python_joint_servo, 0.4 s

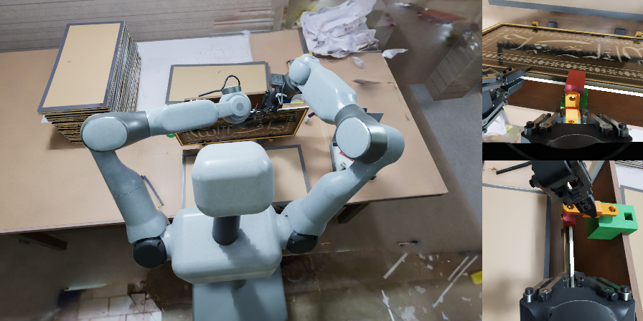R joints -79 -67 38 93 88 2 -60, 499 -162 315, 18 41 -89, 98 1 20, 10. L joints 101 80 -100 -98 -5 1 67, 519 -74 368, 65 -8 -76, -5 99 -15, 20. Camera -193 -37 1215, 47 -3 -88, -9 -100 -1
right.servo_j([-1.379, -1.164, 0.665, 1.624, 1.535, 0.030, -1.053])
right.gripper.move(0.010)
left.servo_j([1.771, 1.392, -1.740, -1.710, -0.080, 0.018, 1.162])
left.gripper.move(0.020)

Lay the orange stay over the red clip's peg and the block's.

right.gripper.move(0.000)
left.servo_j([1.790, 1.391, -1.742, -1.720, -0.061, 0.033, 1.163])
left.gripper.move(0.000)
